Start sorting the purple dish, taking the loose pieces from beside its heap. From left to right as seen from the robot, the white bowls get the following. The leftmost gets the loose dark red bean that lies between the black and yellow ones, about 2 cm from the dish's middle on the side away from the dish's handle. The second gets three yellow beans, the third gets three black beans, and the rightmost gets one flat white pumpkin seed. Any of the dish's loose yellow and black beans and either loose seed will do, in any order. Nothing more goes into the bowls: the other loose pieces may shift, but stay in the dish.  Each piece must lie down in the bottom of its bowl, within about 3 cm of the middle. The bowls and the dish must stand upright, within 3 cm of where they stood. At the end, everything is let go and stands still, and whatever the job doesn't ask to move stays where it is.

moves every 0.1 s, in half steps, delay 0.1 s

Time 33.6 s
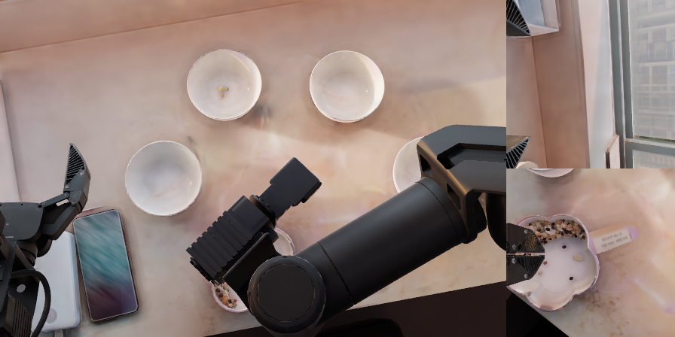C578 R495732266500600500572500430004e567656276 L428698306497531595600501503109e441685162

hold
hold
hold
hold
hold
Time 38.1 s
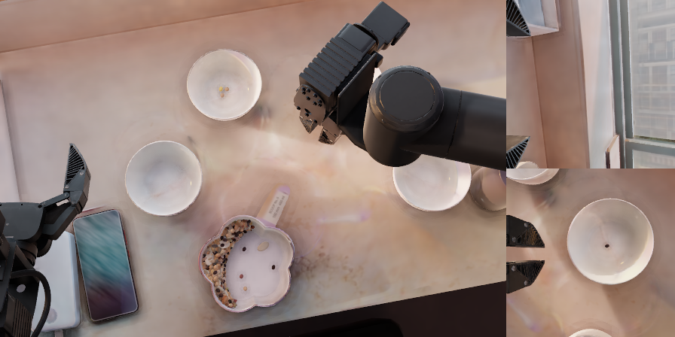C578 R523730312501600500577500436017e596651276 L428698306497531595600501503109e441685162

R435502379
R435502379e452506508
R438506387e443500510
R444504400
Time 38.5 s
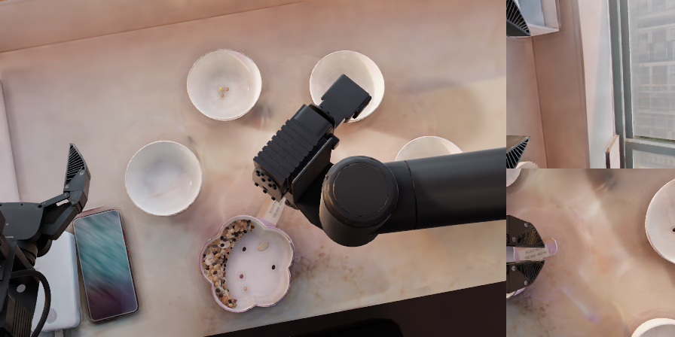C578 R511731288500600499576499436017e588655276 L428698306497531595600501503109e441685162

R455516421
R463528433
R481534461e470500501
R490534481e481490506
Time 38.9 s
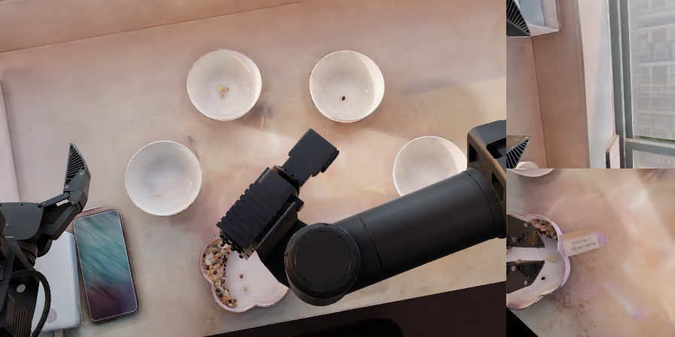C578 R502735273500600499577499437017e578658275 L428698306497531595600501503109e441685162

R500514504
R500502504
hold
hold
